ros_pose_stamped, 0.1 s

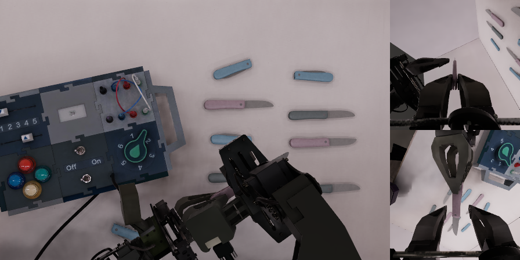R 265 -152 216, 3 1 -100, 86 51 3, 46. L 239 -114 201, 50 -86 1, 35 20 -92, 8. Camera 301 -4 844, 8 -11 -99, -4 -99 11
right_pose: {position: {x: 0.2653, y: -0.1518, z: 0.2164}, orientation: {x: 0.495, y: 0.869, z: 0.013, w: 0.007}}
right_gripper: {position: 0.0459}
left_pose: {position: {x: 0.2394, y: -0.1143, z: 0.2006}, orientation: {x: -0.041, y: 0.703, z: -0.633, w: 0.321}}
left_gripper: {position: 0.0084}

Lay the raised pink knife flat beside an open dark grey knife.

right_pose: {position: {x: 0.2614, y: -0.1466, z: 0.2076}, orientation: {x: 0.495, y: 0.869, z: 0.000, w: 0.001}}
right_gripper: {position: 0.0464}
left_pose: {position: {x: 0.2383, y: -0.1145, z: 0.1990}, orientation: {x: -0.132, y: 0.695, z: -0.666, w: 0.236}}
left_gripper: {position: 0.0000}
